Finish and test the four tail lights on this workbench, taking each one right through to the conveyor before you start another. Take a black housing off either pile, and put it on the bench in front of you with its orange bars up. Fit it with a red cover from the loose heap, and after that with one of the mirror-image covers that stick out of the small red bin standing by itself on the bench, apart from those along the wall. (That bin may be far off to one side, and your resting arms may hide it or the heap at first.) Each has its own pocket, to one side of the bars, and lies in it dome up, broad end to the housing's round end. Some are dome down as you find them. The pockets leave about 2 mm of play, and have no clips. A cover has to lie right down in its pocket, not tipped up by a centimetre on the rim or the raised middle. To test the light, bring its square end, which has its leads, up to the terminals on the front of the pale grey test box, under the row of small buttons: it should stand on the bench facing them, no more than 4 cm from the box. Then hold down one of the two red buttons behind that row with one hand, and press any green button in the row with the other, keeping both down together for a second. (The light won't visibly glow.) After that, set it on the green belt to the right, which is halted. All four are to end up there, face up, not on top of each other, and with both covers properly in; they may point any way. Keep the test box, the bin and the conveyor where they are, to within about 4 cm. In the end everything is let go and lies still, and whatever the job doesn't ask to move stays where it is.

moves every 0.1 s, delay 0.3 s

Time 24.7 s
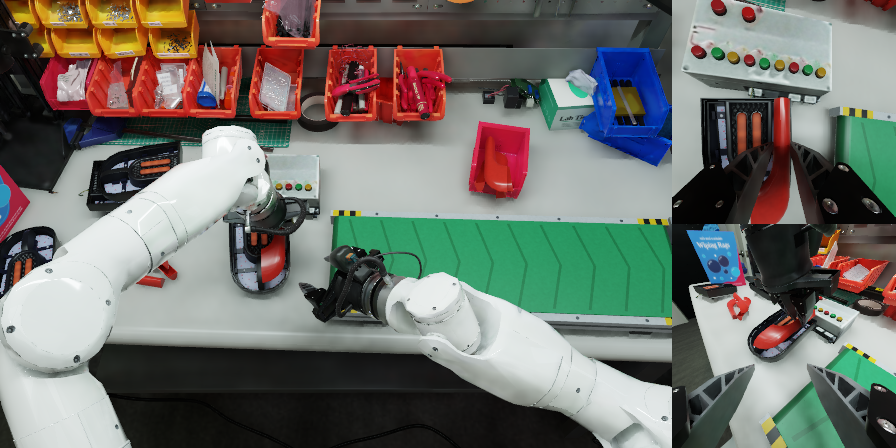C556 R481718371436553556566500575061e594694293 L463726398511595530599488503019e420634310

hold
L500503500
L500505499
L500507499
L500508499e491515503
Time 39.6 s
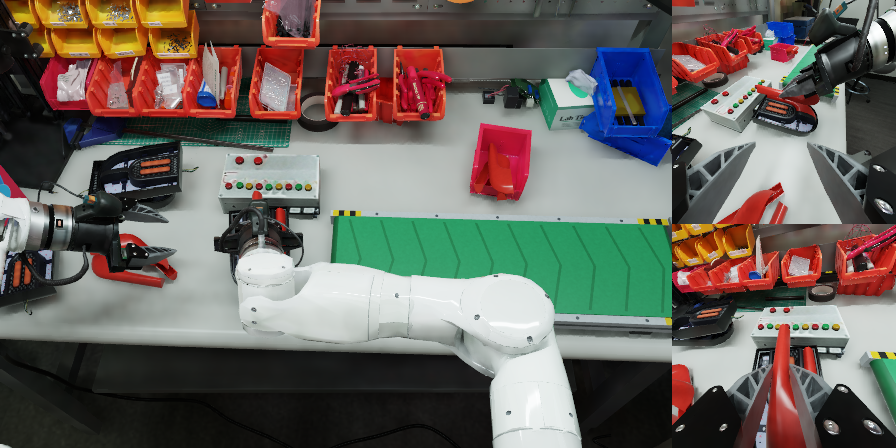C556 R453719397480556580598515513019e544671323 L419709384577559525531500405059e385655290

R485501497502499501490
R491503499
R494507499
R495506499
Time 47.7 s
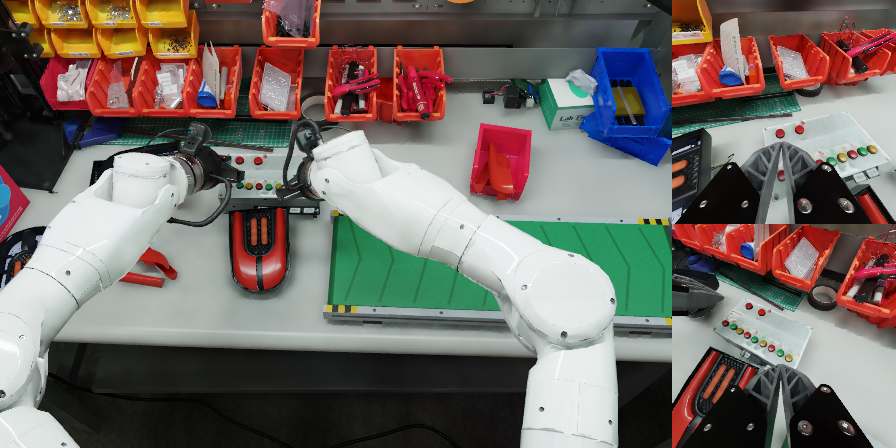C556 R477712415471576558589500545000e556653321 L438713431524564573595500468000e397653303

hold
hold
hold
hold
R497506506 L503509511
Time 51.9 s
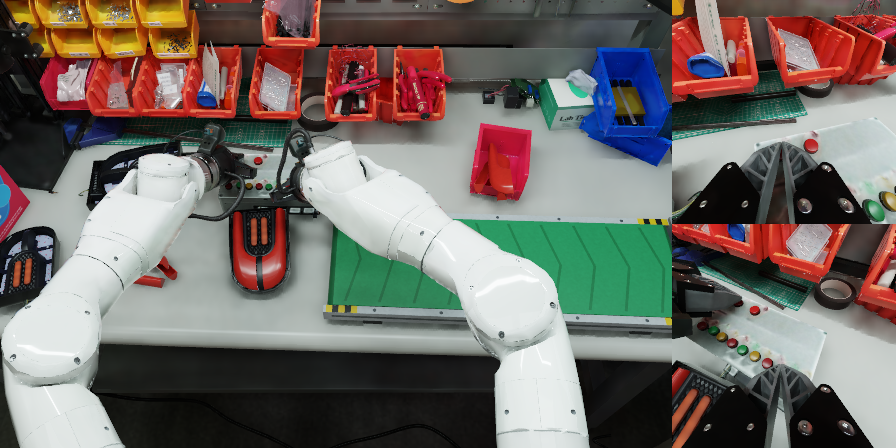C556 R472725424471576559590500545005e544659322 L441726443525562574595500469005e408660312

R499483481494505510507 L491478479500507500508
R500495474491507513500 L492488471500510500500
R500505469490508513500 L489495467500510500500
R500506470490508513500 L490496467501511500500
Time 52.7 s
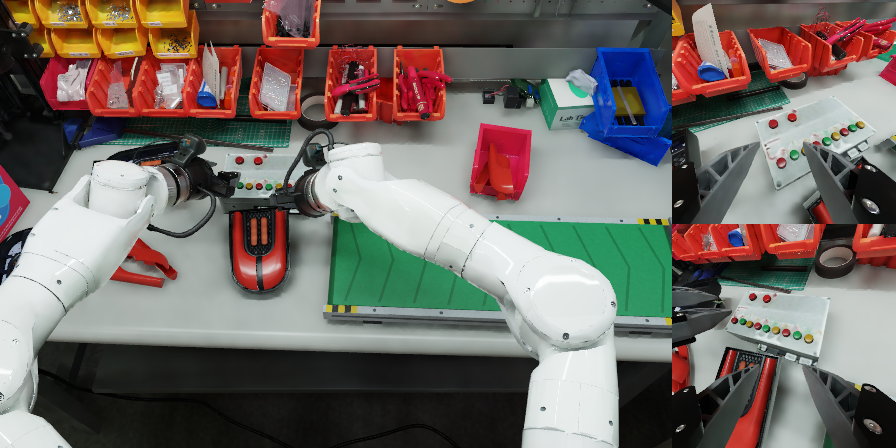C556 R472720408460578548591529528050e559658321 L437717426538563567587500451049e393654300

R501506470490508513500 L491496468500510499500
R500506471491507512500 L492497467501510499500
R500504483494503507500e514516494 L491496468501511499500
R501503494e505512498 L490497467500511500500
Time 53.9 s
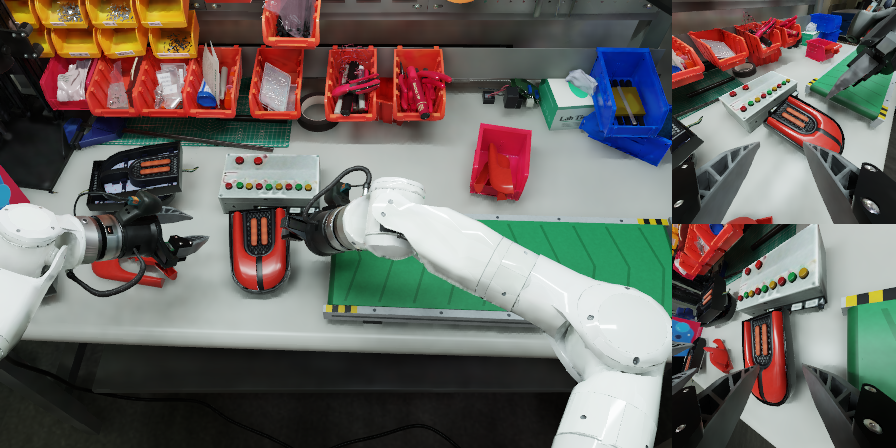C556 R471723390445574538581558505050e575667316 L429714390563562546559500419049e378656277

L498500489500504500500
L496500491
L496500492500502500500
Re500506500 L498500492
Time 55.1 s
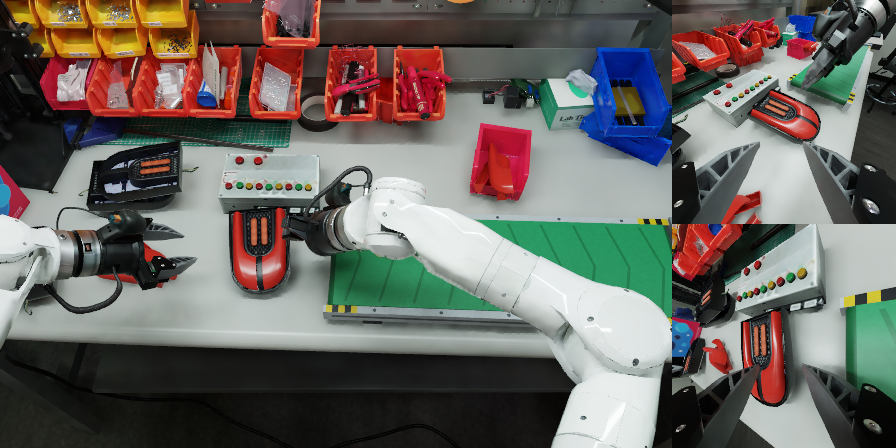C556 R471723390445574538581558505050e575668316 L427713380569561539550500413049e376657272

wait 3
R495507505
R491514510501499500500
R490515508
R492513505
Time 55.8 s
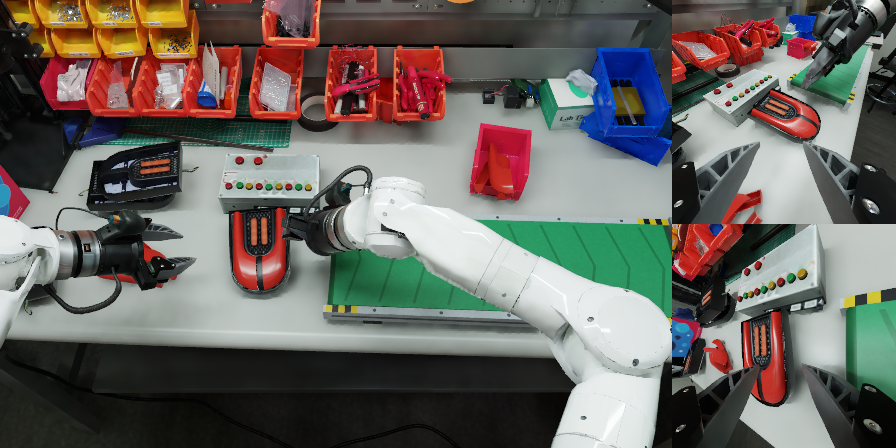C556 R471723390445574539581558505050e574669316 L426713380569561539550500413049e376657272

R492510504
R493510503
R494508503
R495507503
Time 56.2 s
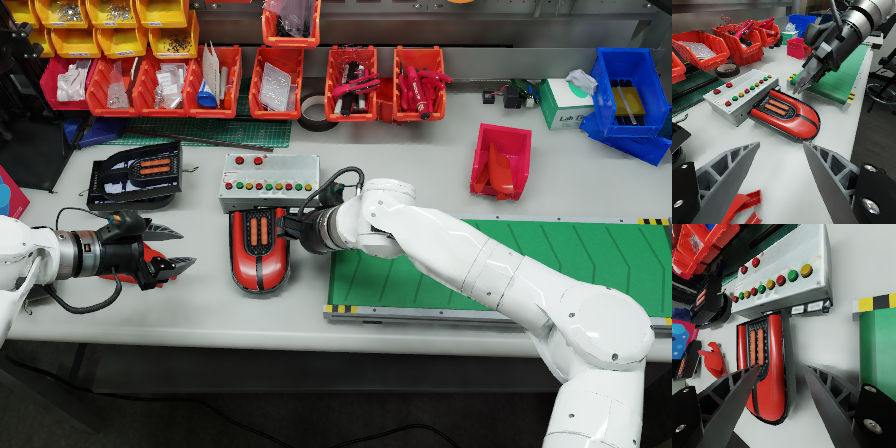C556 R468728394445574539581558506050e570670317 L426713380569561539550500413049e376657272

R494507502
R495507502
R495507502
R497504501
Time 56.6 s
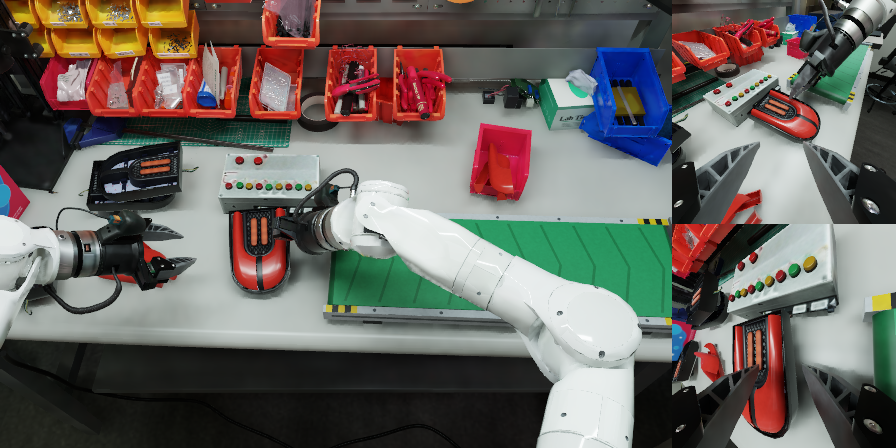C556 R466730395445574539581558506050e568672318 L426713380569561539550500413049e376657272

R498502500
hold
hold
hold
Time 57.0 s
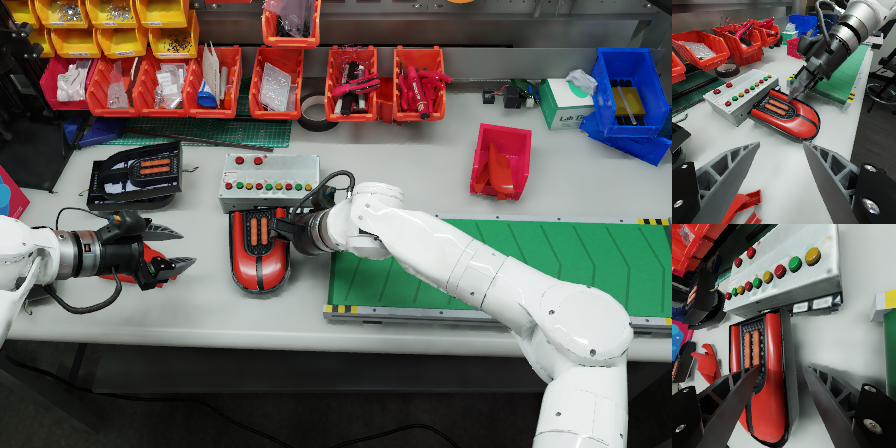C556 R465732396445574539581558506050e566672319 L426713380569561539550500413049e376657272

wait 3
R499500500500500500463
R499500500500500500463
R500500500500500500476
R500501499500500500488
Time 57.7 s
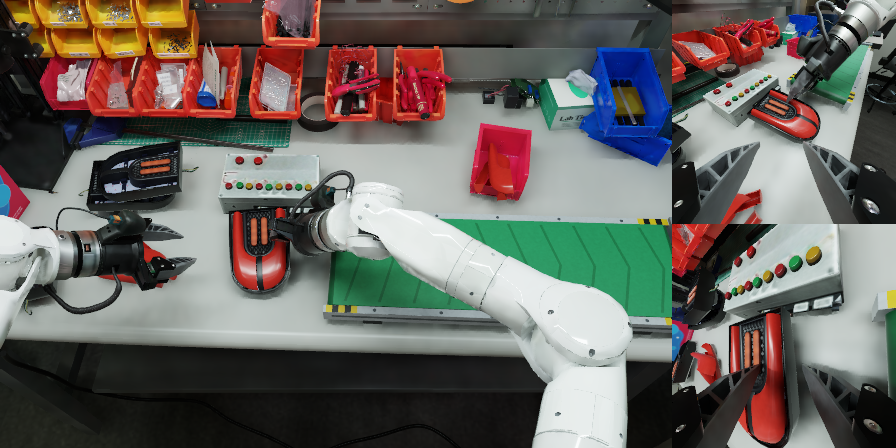C556 R465732396445574539581558506044e566672319 L426713380569561539550500413049e376657272

R500501499500500500488
R500501499500500500488
hold
hold
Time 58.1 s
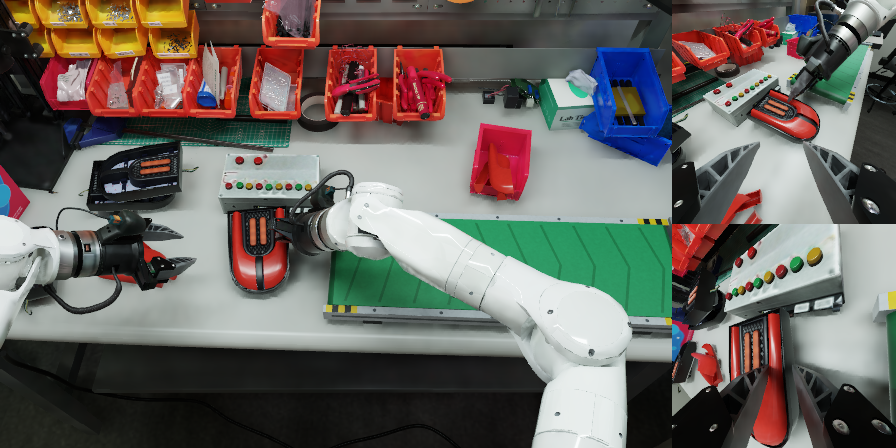C556 R464732396445574539581558506026e566672319 L426713380569561539550500413049e376657272

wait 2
R500492498 L500500507501500505511
R500483497 L499499513502500510511
R501470497 L501496522503501514506
R502459500 L501495527503501517500
R512461500 L501495529504500519500
R522468499501502501490 L500495529504500519500
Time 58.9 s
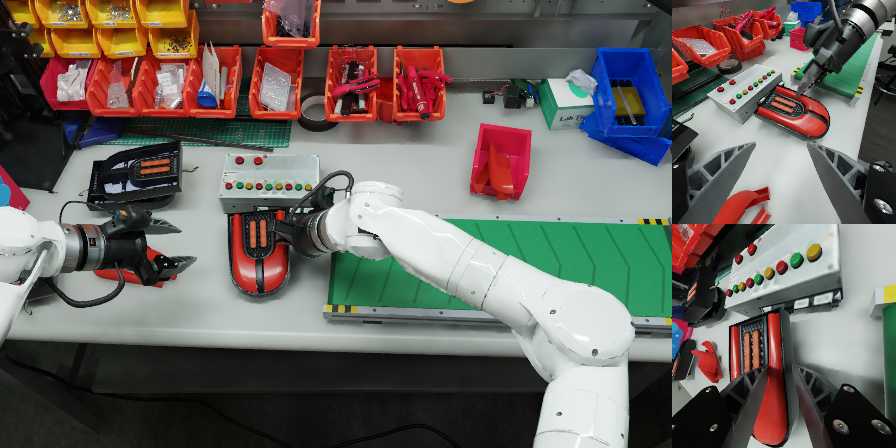C556 R465730394445575537582557506026e567671319 L425713383562568540549505413059e377655275

R532480499501503500490 L500496528503501518500
R534485499502502501490e527504486 L500495529503501518500
R536490499501502501490e527508485 L499496529504500519500
R536491499501503501490 L499496528504500519500
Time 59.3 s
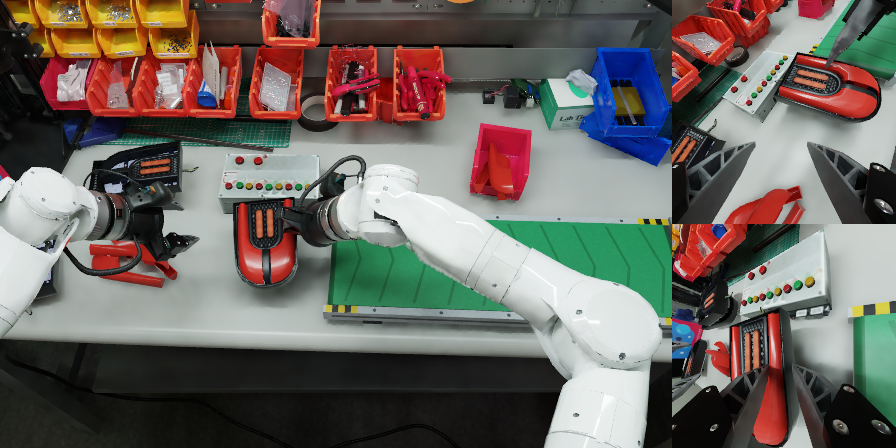C556 R471720392446575538582557505026e572667316 L425712394543580542545522413060e383649284

R536492499501503501490 L500496528503500519500
R536492498501503501490 L499496529503500519500
R537492499501503501490 L500496529503501519500e529495525
R536491498 L498498528503500519500e530498524
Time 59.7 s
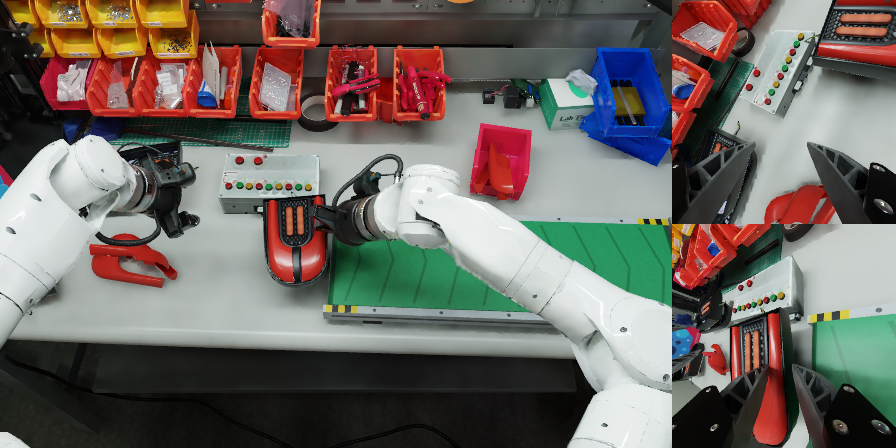C556 R485718391447575540582557503026e583668311 L424711405520587546537536415060e392643294

R536491499501503501490 L502499527503500517500
R536491499501503501490e518505481 L501498528503501518500
R536491498501503501490e517506481 L499498527503500518500
R536492499501503501490 L499499525503500517500
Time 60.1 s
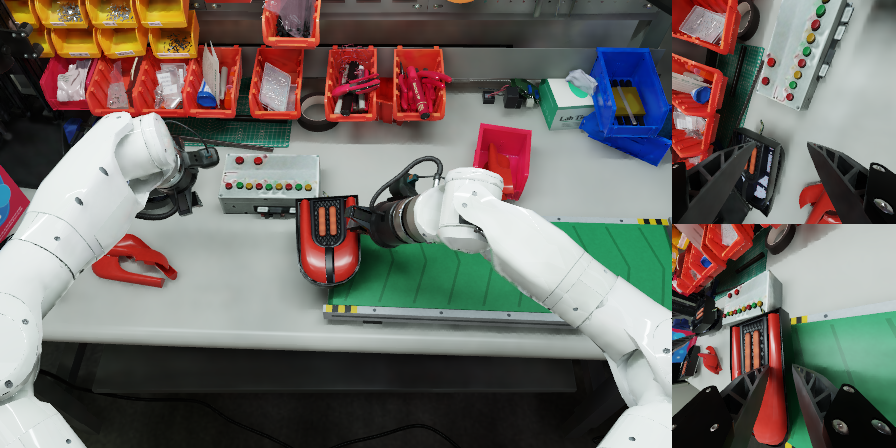C556 R500717390448575542582557501026e592668304 L423710416496587549525548416060e404640304

R537492499501503501490 L500501515501500510500
R535492499501503501490 L500502505500500503500
R522493500
R518493500
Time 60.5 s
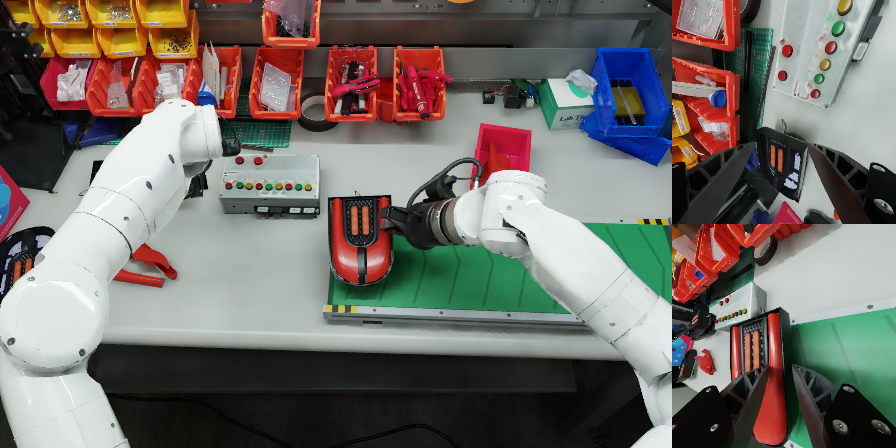C556 R514716388449575543582557498026e599670296 L423708426477582552512556418060e417639311

R517493499501501501490
R521493501
R515494501
R511497502
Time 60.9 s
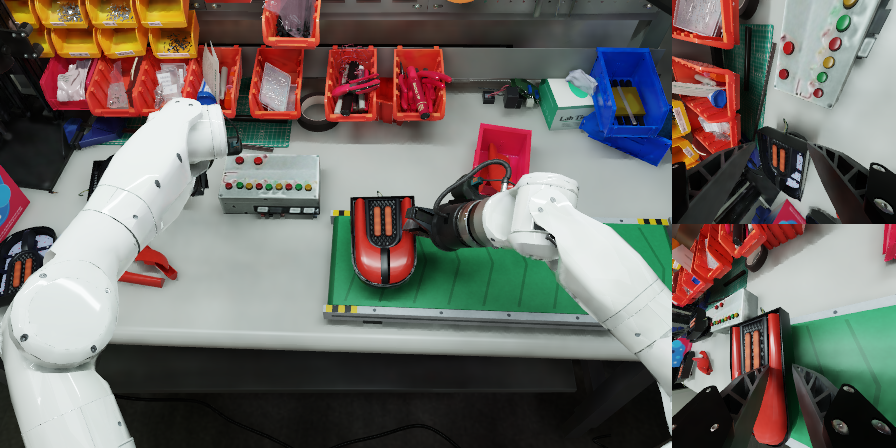C556 R524715387450575544582557497026e603669291 L422709427475582552512556418060e419640312

R510499503501502501490
R509500503
R507500502
R506500502
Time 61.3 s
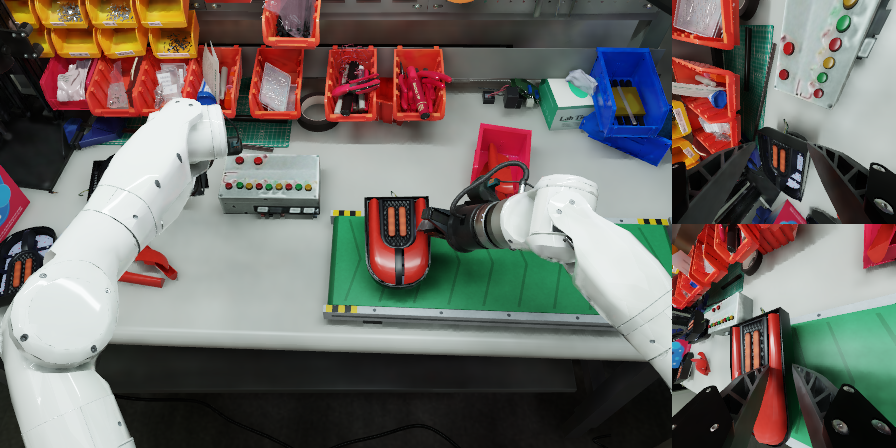C556 R529715386450574544582557496026e605669288 L422709427475582552512556418060e419640312

R507500502
R506499502
R505498502
R502497503
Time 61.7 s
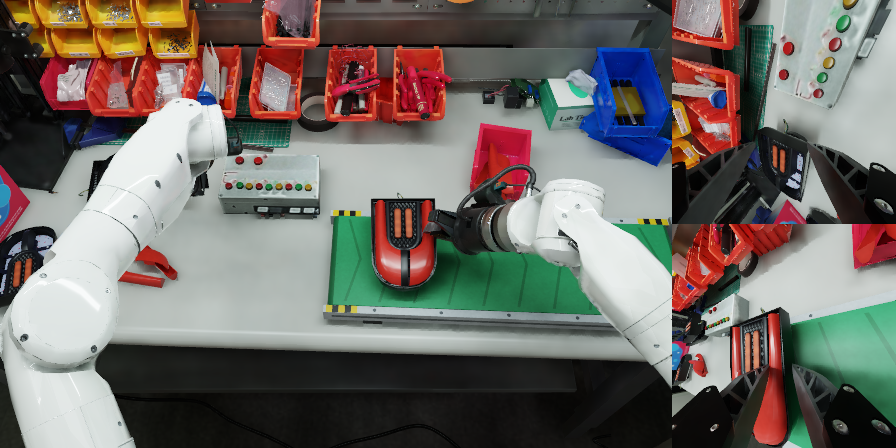C556 R532717386450574545582557496026e606670286 L422709427475582552512556418060e419640312

R501496503
R501496503
R501495503
R501495503
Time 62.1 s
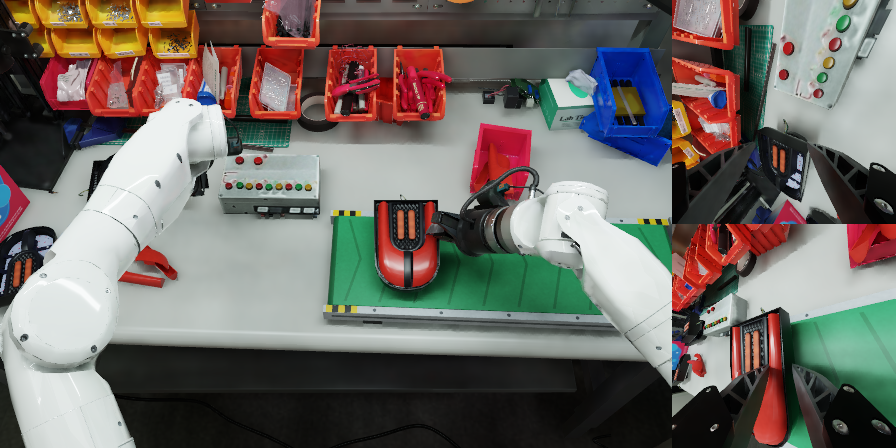C556 R533718386450574545582557495026e606670285 L422709427475582552512556418060e419640312

R500496502
R500496502
R500497501
hold
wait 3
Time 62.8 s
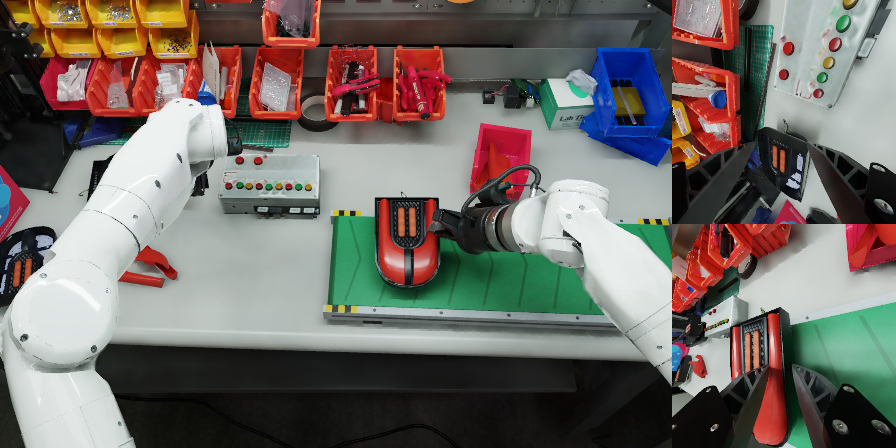C556 R533717387450574546582558495026e606670285 L422709427475582552512556418060e419640312

R500505501
R500509501501501500490
R500512500
R499512498
R500511499
R500511499
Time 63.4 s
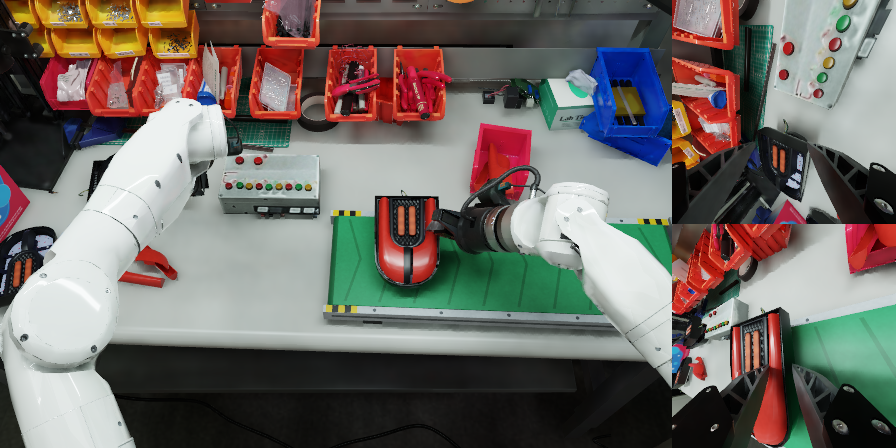C556 R533718388451573547581558495026e606670285 L422709427475582552512556418060e419640312

R500511499
R500509498
R500507498
R500506497
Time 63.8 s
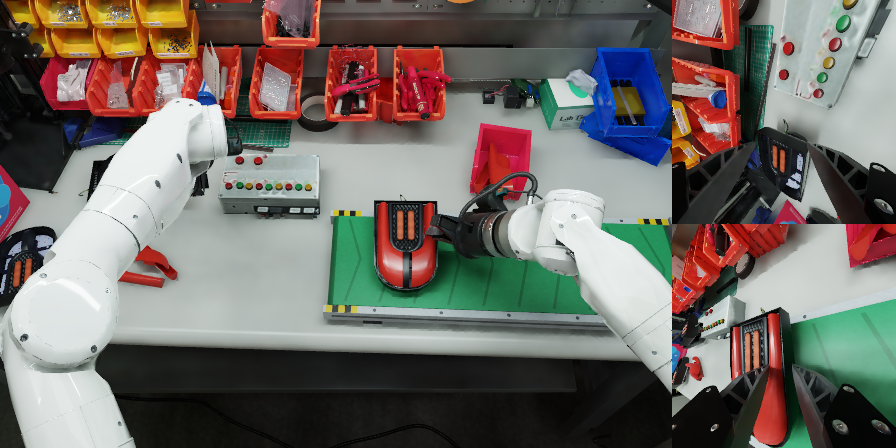C556 R533721388451573547581558496026e606671285 L422709427475582552512556418060e419640312

R500506497
R500506497
R500506497
R500506497
R500506498
R500506498
R500506497499500500526 L492500499501501499500
R500505497499500500526 L485500499501502498500
R504497495500500499518 L474498497502503497500
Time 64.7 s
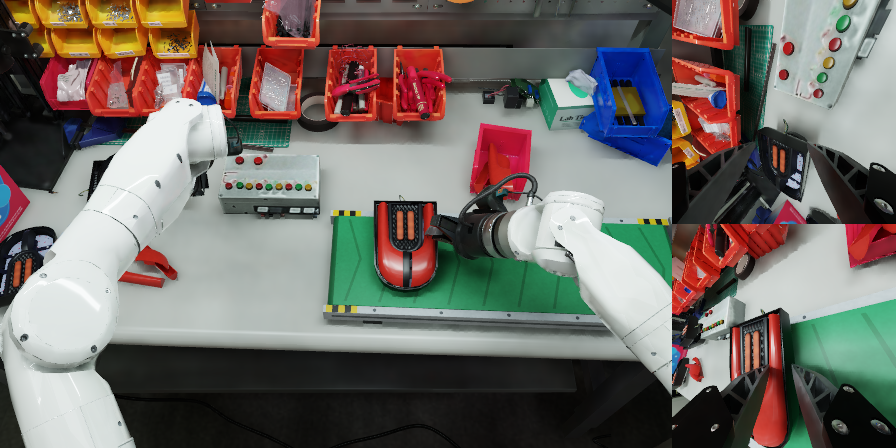C556 R533721388450573548581558496026e606671285 L422709427475582552512556418060e418640312

R508486494 L470498497502505497500
R506475490501500501500 L467499496502505497500
R503469488501499502500 L467499496503504497500
R488474489502497502500 L467499496503504496500
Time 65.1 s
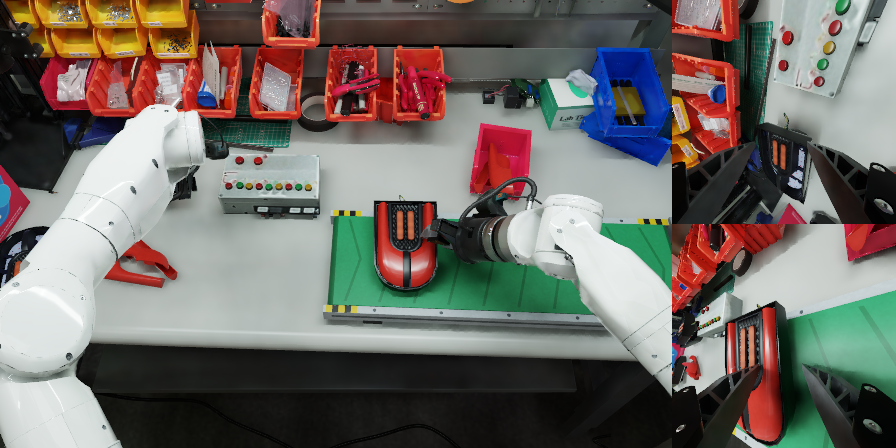C556 R533722386451574547582558495050e607671284 L416709426481581555510557418060e412640309

R476481492503497502500 L467499496502504496500
R466488493502496503500 L466499496502504497500
R464491494502495504500 L465499497503504497500
R463493495502495503500 L464499497503504496500
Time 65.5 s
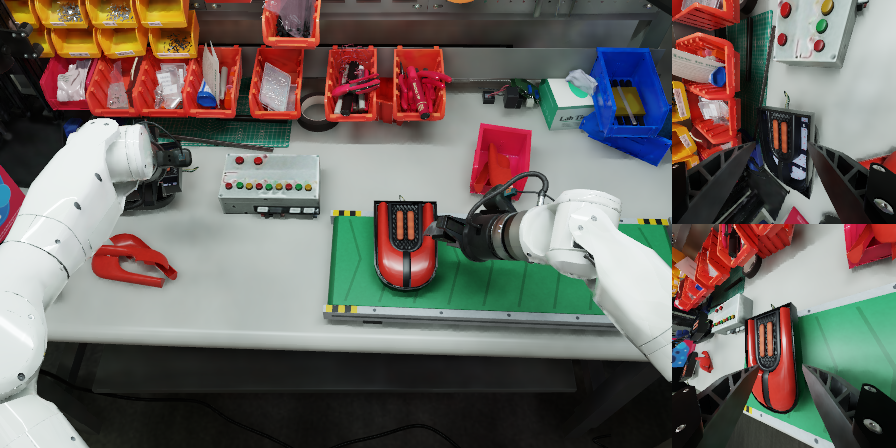C556 R532713382448572546580559497050e608669281 L404709425489580559506559420060e401642303

R464495495502495503500 L464499496502504496500
R463495495502495503500 L465501496502503497500
R464496495501496503500 L466501496502503497500
R463495495501495503500 L479501498
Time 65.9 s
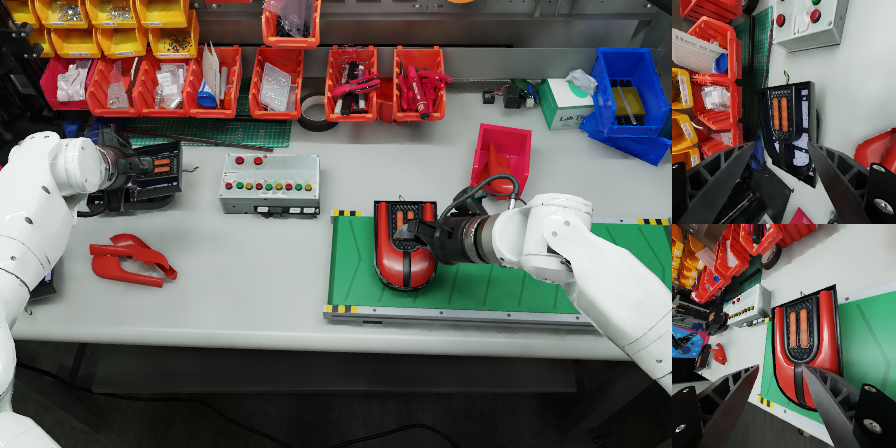C556 R518710379443569545578563503050e606669285 L392709423499578562503562422060e395644298

R463496495501495503500 L489500499
R463496495502496504500
R463496494502496504500e489511515
R464498492501495503500e488511515
